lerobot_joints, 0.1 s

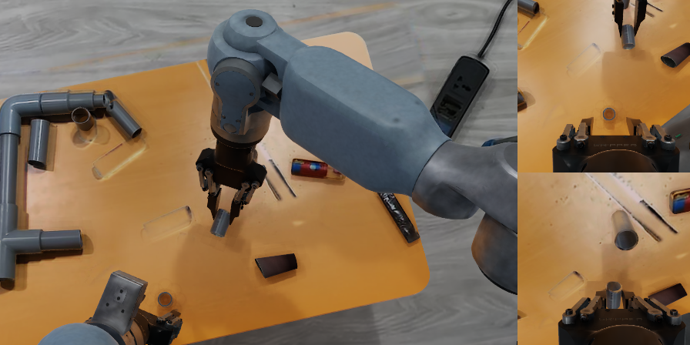R joints -8 83 -43 56 164 -25 87, 373 52 43, -43 16 -89, -36 -93 1, 22. L joints 35 -31 53 -123 -81 25 -52, 250 144 49, 32 -15 -93, -42 -91 0, 48. Camera 130 11 1084, 28 -1 -96, -4 -100 0
{"right_j1.pos": -8.4, "right_j2.pos": 83.2, "right_j3.pos": -43.0, "right_j4.pos": 56.1, "right_j5.pos": 163.7, "right_j6.pos": -25.3, "right_j7.pos": 87.3, "right_grip.pos": 22, "left_j1.pos": 35.0, "left_j2.pos": -30.9, "left_j3.pos": 53.3, "left_j4.pos": -122.9, "left_j5.pos": -81.5, "left_j6.pos": 25.3, "left_j7.pos": -52.2, "left_grip.pos": 47}

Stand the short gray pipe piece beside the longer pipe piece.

{"right_j1.pos": -8.1, "right_j2.pos": 83.0, "right_j3.pos": -42.9, "right_j4.pos": 56.7, "right_j5.pos": 164.0, "right_j6.pos": -25.1, "right_j7.pos": 87.6, "right_grip.pos": 0, "left_j1.pos": 35.0, "left_j2.pos": -30.9, "left_j3.pos": 53.3, "left_j4.pos": -122.9, "left_j5.pos": -81.5, "left_j6.pos": 25.3, "left_j7.pos": -52.2, "left_grip.pos": 46}
